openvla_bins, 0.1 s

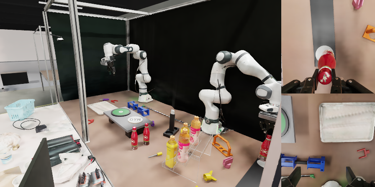R -328 -214 1825, 10 91 39, -61 -25 75, 87. L 824 276 1009, -3 96 27, -60 -24 76, 27. Camera 755, 0 -96 -28

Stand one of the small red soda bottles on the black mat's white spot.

128 128 128 128 128 128 254 128 130 129 128 128 127 0
